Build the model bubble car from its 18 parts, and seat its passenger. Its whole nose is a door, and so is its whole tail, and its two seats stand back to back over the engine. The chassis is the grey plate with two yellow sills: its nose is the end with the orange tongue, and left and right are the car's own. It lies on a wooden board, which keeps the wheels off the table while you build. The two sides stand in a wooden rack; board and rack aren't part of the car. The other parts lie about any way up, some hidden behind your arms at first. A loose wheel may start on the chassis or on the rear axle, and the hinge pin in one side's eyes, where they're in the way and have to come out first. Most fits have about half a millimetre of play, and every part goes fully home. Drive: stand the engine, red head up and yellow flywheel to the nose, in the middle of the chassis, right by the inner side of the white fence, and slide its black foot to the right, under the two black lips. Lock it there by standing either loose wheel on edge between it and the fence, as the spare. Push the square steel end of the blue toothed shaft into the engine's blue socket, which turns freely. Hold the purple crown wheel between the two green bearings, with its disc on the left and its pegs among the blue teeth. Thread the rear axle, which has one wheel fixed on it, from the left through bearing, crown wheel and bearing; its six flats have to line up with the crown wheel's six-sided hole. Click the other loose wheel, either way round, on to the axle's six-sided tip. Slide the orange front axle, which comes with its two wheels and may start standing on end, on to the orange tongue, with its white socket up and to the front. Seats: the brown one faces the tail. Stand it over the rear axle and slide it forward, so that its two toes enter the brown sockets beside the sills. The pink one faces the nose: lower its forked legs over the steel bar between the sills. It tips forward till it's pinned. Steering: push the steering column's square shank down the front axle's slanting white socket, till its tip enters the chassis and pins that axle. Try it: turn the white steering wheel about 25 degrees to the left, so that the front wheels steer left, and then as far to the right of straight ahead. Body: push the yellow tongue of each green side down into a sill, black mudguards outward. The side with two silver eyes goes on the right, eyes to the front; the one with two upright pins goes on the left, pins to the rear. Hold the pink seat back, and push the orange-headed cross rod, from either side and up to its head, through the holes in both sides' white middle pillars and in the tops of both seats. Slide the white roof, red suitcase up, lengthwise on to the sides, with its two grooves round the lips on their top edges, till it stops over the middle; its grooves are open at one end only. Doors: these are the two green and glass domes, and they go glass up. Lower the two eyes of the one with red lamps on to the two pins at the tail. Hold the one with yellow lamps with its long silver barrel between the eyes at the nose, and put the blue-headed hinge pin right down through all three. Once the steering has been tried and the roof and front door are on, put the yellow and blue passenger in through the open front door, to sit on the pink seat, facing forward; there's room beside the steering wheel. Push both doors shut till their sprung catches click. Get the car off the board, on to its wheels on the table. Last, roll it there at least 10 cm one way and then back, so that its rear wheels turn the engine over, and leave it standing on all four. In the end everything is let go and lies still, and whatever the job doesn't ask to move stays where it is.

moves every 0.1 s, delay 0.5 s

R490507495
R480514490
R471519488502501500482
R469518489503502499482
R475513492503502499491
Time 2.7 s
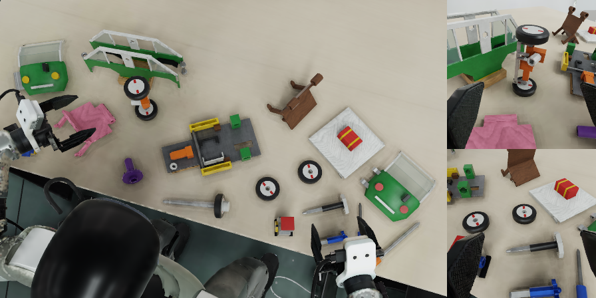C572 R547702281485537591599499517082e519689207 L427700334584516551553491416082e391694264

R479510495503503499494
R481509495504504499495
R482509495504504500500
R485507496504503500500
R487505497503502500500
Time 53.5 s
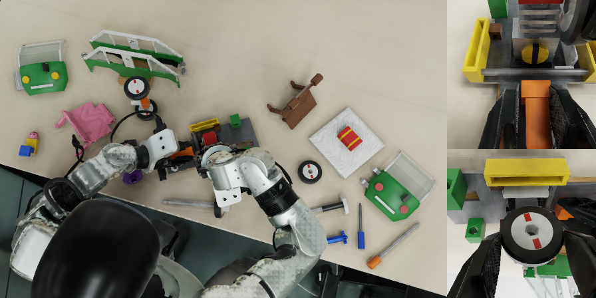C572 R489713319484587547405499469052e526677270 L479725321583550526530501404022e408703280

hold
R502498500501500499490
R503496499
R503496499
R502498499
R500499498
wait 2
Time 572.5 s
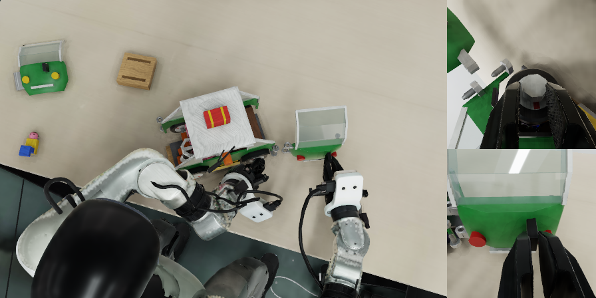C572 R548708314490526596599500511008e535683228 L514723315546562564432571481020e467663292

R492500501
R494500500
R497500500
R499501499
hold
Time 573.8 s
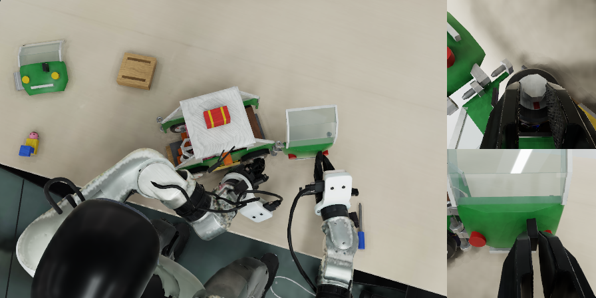C572 R543708314490523597599499510008e534684227 L514723315546562564432571481020e467663292

R500504500
R500504501
R500503501
hold
hold
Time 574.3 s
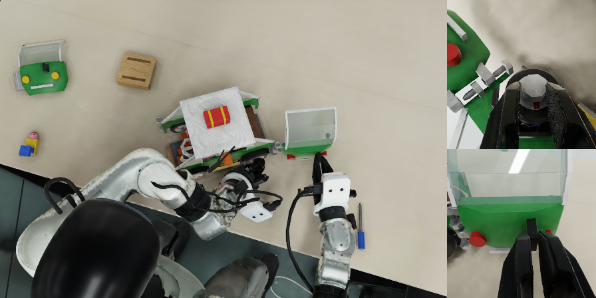C572 R543710314490521597599499510008e533686227 L514723315546562564432571481020e467663292

hold
hold
hold
R500502500
R500504500
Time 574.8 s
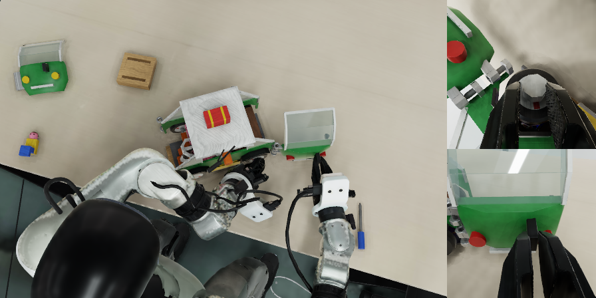C572 R543711314490521597599499511008e533687227 L514723315546562564432571481020e467663293

R500505501
R500507500
R500508500498500500493
R500509500
R500508499497500500493
R500508499
R500507498
R500507498
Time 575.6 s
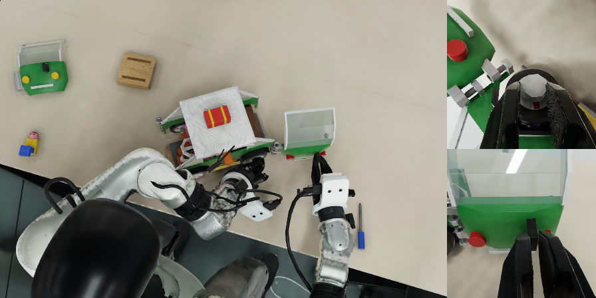C572 R543711315490519598599499511008e532688228 L514723315546562564432570481020e467663293

R500507498
R500507498
R500506498
R500506498
R499505498
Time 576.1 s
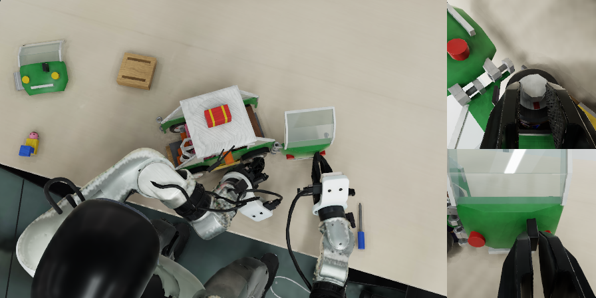C572 R543712315490520597599499511008e532688229 L514723315546562564432571481020e467663293

R499504499
R499504499
R499503499
R499502499
R499502499
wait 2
R500499499
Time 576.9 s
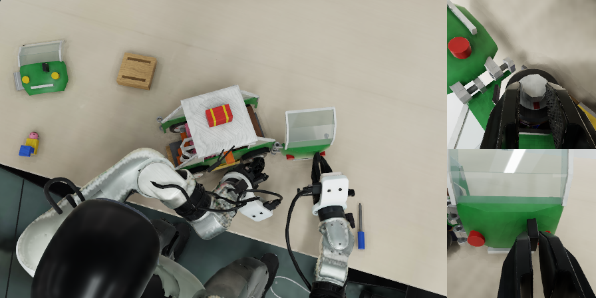C572 R543712315490521597599499510008e532688229 L514723315546562564432571481020e467663293

R500496499
R500494500501500500493
R500491500
R500491501
R500492501
R500492501503499500493
R500492501503499500493
R500492501503499500493
R501491502504500500493
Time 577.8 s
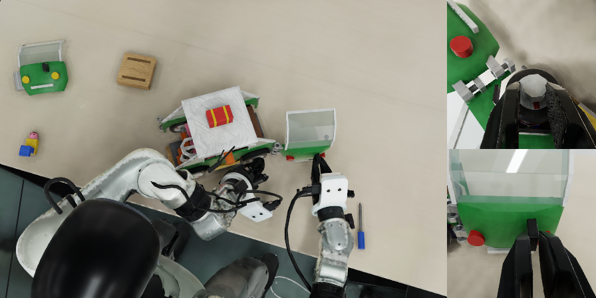C572 R543713315491523597600498510008e532688228 L514723315546562564432570481020e467663292

R501491503503500500493
R501492503503500500493
R501493502
R501494502
R501495502
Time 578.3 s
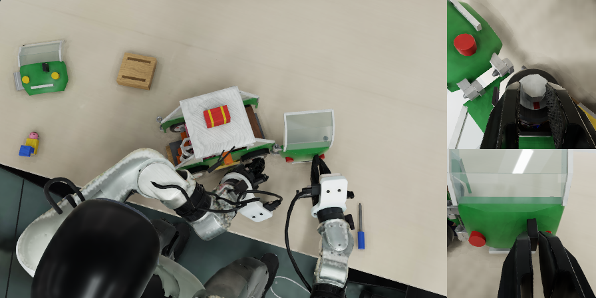C572 R543713314490523597599499510008e532687228 L514723315546562564432570481020e467663292

R501497501
R501498501
R501498501
hold
hold
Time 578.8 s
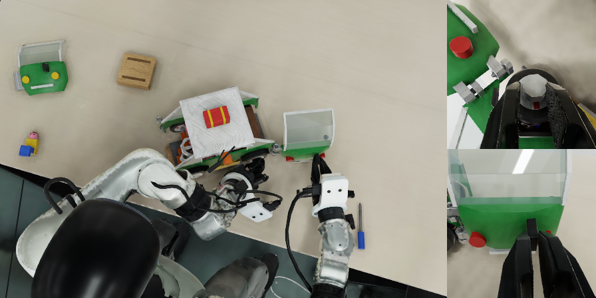C572 R543712314490522597599499511008e533687228 L514723315546562564432570481020e467663292

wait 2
R500500499500502499493
R499501498500503499493
R500502500500500499493
R501503502500496500493
R500504501500499499493
R499504497499504498493
R499504499499502499493
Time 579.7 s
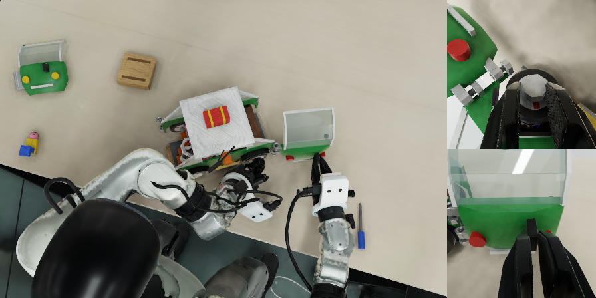C572 R543711314490521597599499510008e533687228 L514723315546562564432571481020e467663292

R500505502499497500493
R500506501499497500493
R500507499499500499493
R499505498
R499506498
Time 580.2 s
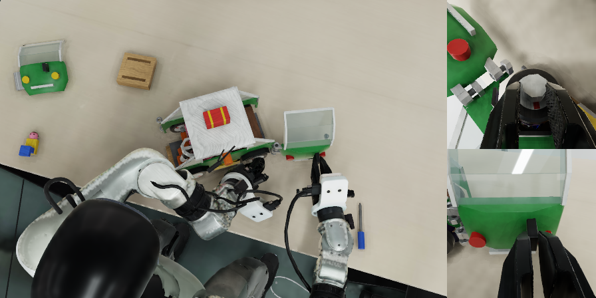C572 R543711315491520597600498509008e532688228 L514723315546562564432571481020e467663293

R499506498
R499505498
R499506498
R499505499
R499505499
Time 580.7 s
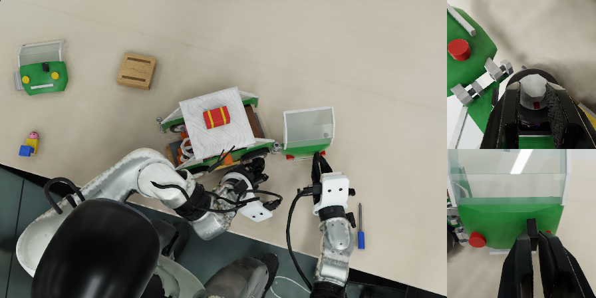C572 R543711315489520597599498512008e532688229 L514723315546562564432571481020e467663293

R499505499
R499505499
R500504499
R500504499
R500504499
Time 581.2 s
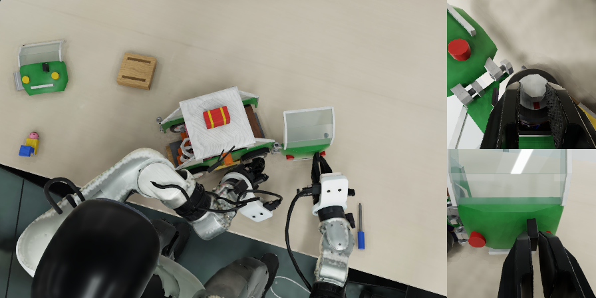C572 R543711315490520598599497511008e532688228 L514723315546562564432571481020e467663293

R499503499
hold
hold
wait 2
R500498500500500500514
R500499500500500500507
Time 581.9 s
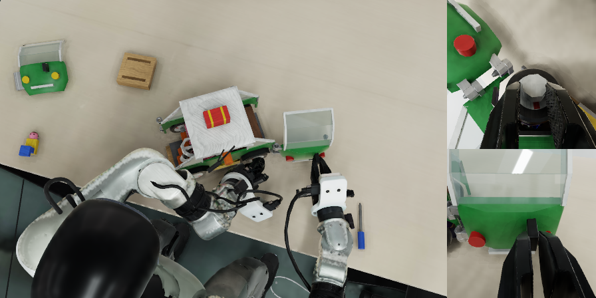C572 R543713315490521597599497511008e532688228 L514723315546562564432571481020e467663293

R500498501
R500497501
R501497501
R500497501
R501498501
R501498501
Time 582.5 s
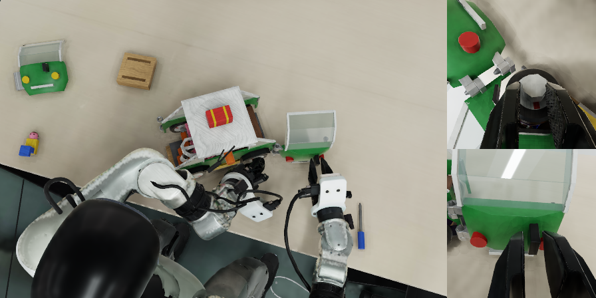C572 R543713314490523597599497511016e532688228 L514723315546562564432571481020e467663293

hold
hold
hold
R501498493
R501497488
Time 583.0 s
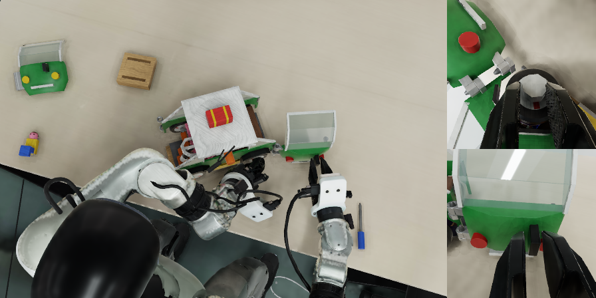C572 R543713315490522597599497511015e532688228 L514723315546562564432571481020e467663293

R501496486
R500495493
R500496494
R500497493
R500498491
R500498492
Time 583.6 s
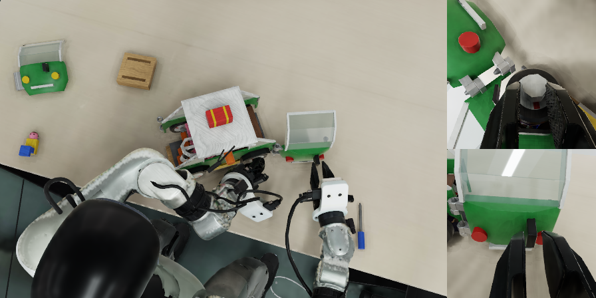C572 R543713312491522597599497510015e532687226 L514723315546562564432571481020e467663293

R500497492
R500498493
R500498496
hold
hold
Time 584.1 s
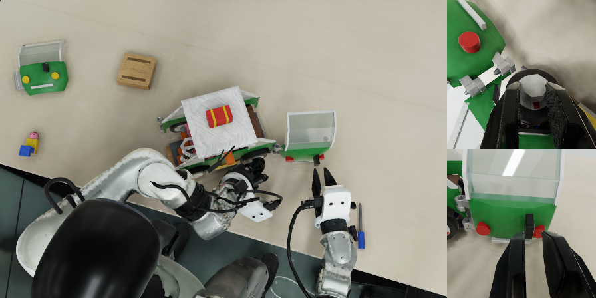C572 R544712308490522597599497510015e532685223 L514723315546562564432571481020e467663293

hold
hold
hold
hold
hold
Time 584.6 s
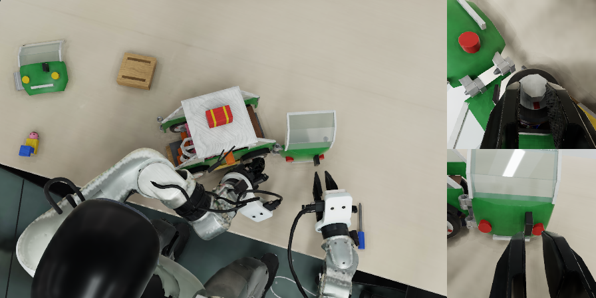C572 R544711307490521597599497510015e532684221 L514723315546562564432571481020e467663293

R500500500e500500500
R500498503499498500500e501500503
R500495507497496500500e503498506
R501492510495495500500e505497509
R502490511493494500500e506495511
R501486511492493500500e507493513
R501482511492493501500e508491514
R501478509491493502500e508490515
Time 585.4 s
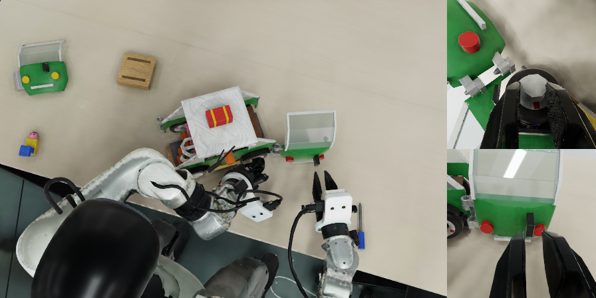C572 R543710307489522597599497512015e532684222 L514723315546562564432571481020e467663293

R499474507491493503500e507490515
R498471504491494504500e507488514
R496469501492494504500e506487514
R494468498492494506500e506487513
R493467495493494507500e505487512
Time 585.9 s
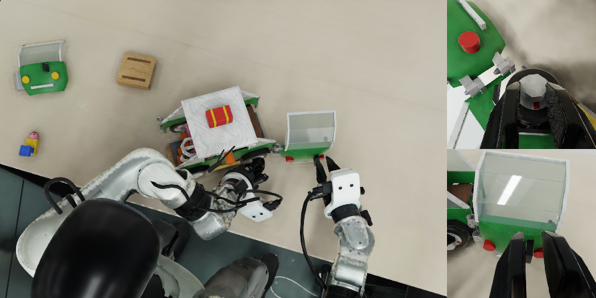C572 R543703312478530593597499524015e535681227 L514723315546562564432571481020e467663293

R493469493494495507500e504488510
R493472492495496507500e503489508
R494476492496497506500e502491506
R496481494497498505500e502493504
R498488496498500503500e501496503
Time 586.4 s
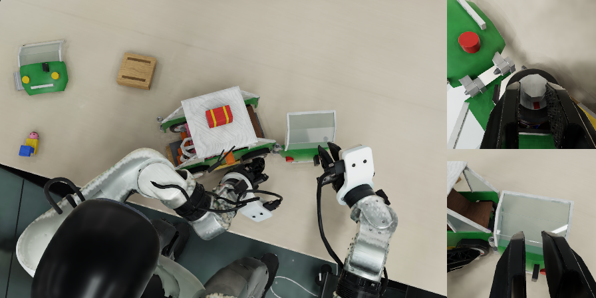C572 R541689314465538586593507535015e538676234 L514723315546562564432571481020e467663293

R501495498e500498501
R501498499
hold
hold
hold
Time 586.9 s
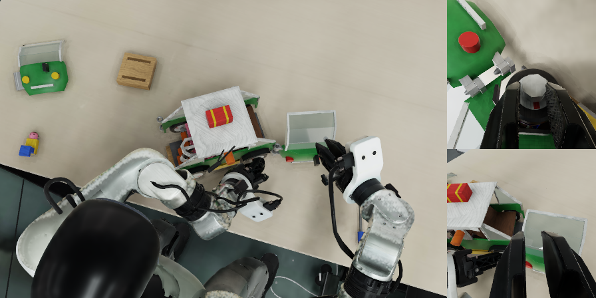C572 R537677311456539581590517541015e540672237 L514723315546562564432571481020e467663293

hold
R501515501
R502529501
R501526502
R501526502502499498492
R500533502502499499492
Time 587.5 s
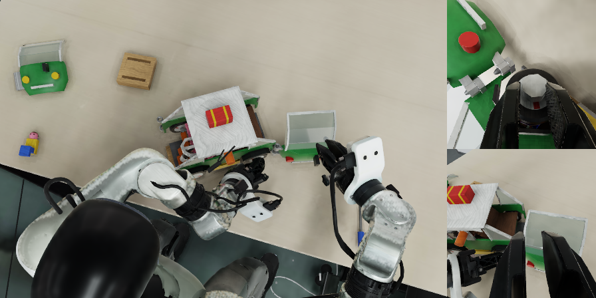C572 R537677311456540580590518540015e540672237 L514723315546562564432571481020e467663293

R500540502
R501537502501500499495
R501533501
R500529501
R500524501
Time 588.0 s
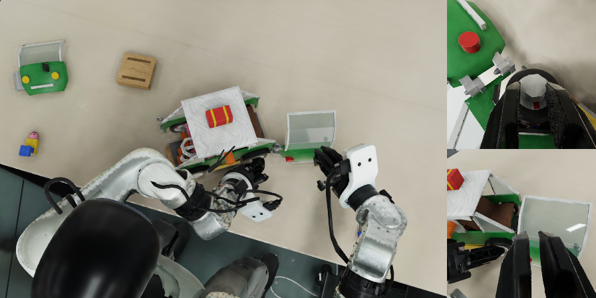C572 R537687311456539581590519540007e538677235 L514723315546562564432571481020e467663293

R499516500
R499514500
R498513500
R498514500
R498512500
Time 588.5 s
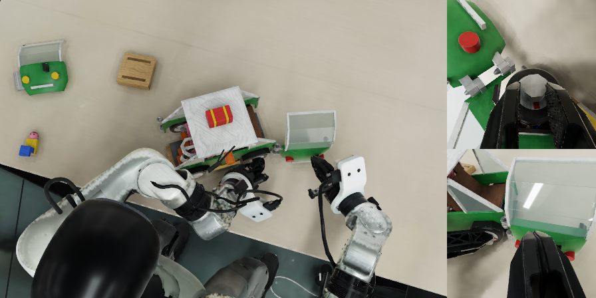C572 R538702311456538582590519540000e535685234 L514723315546562564432571481020e467663293

R498512500
R498512500
R497512500
R497509500
R497505500
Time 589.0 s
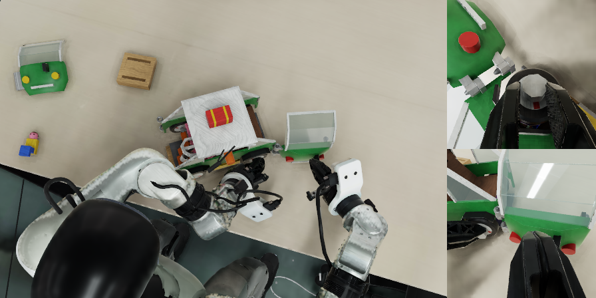C572 R538707312457538582590518539000e534687235 L514723315546562564432571481020e467663293

R497504499
R497503500
R497503500
R497503500
R497501500
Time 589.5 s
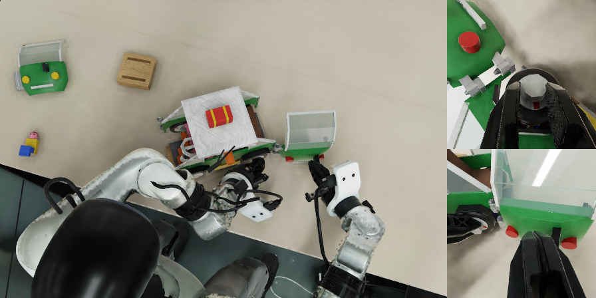C572 R538710312457538582590518539000e533688235 L514723315546562564432571481020e467663293

hold
hold
hold
hold
hold
R501502505
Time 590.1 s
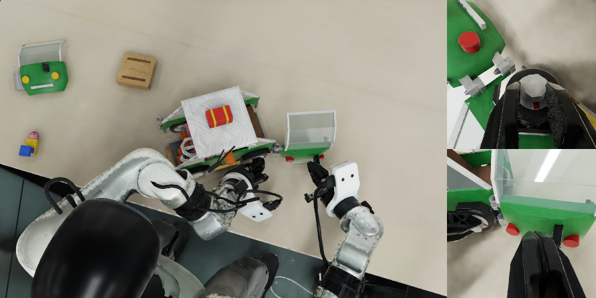C572 R538711311456538581590518540000e533689236 L514723315546562564432571481020e467663293

R503504511
R505503519
R506503522
R504503524
R502504525
R497504526
R493503525
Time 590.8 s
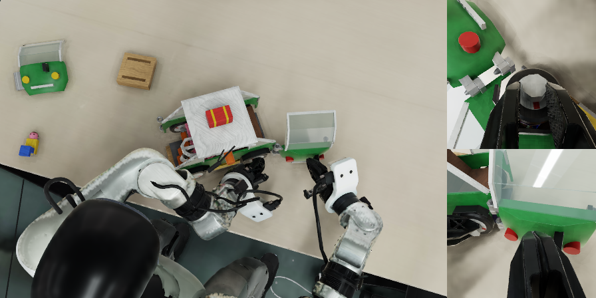C572 R538711315456538581590518541000e533688240 L514723315546562564432571481020e467663293

R488502523
R486502523
R490501515
R489501511
R487499509
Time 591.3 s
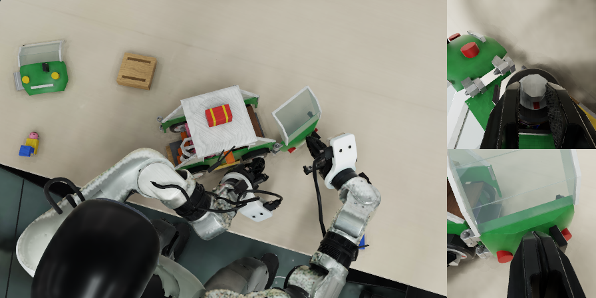C572 R538711326455537581590518541000e532687250 L514723315546562564432571481020e467663293

R484497510
R485497509
R487498507
R491497505
R492497504
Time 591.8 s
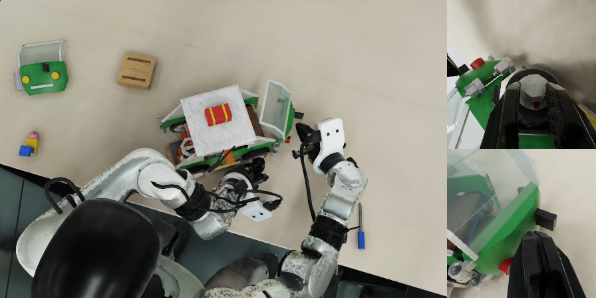C572 R533712333456539581590519540000e530688256 L514723315546562564432571481020e467663293

R491498504
R491498503
R491498502
R489498502
R489498502
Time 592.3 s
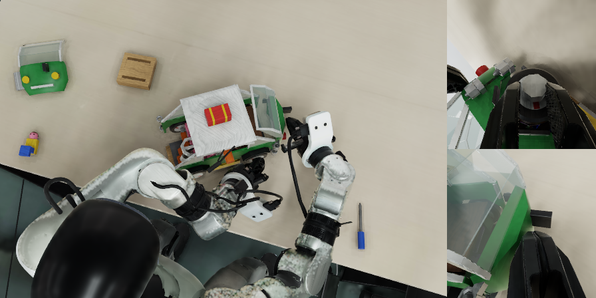C572 R528712336457539581590518540000e528689257 L514723315546562564432571481020e467663293

R490497502500498502500
R494498501
R494498501
R494497501500498502500
R494497501500498502500
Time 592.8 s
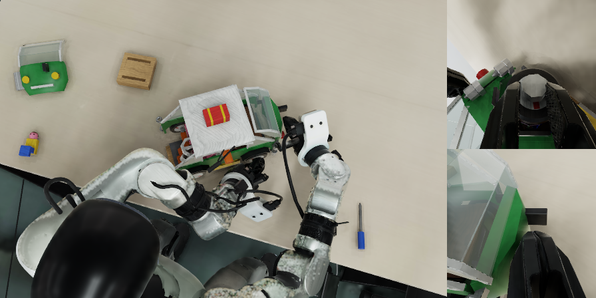C572 R526712337458540581591517539000e528689257 L514723315546562564432571481020e467663293

R494498501
R495498501
R495498501
R496499501
R497499501
